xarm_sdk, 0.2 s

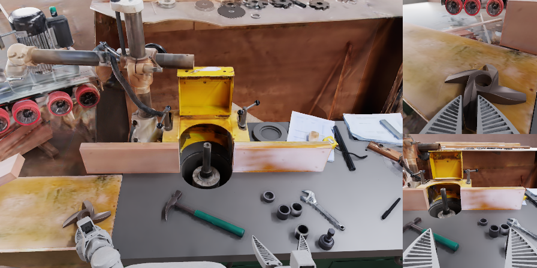R 341 -256 222, 93 1 -36, 0 -100 -1, 119. L 516 344 24, 69 47 -55, 56 -83 0, 22. Camera -116 -17 1030, 74 -4 -67, -5 -100 1
right.set_servo_cartesian([341.2, -256.0, 221.7, -177.9, -68.8, -1.9])
right.set_gripper_position(845)
left.set_servo_cartesian([515.7, 344.4, 24.0, 179.9, -56.7, 34.3])
left.set_gripper_position(156)

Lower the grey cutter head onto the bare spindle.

right.set_gripper_position(844)
left.set_servo_cartesian([516.9, 344.4, 25.1, 179.7, -56.8, 34.3])
left.set_gripper_position(0)
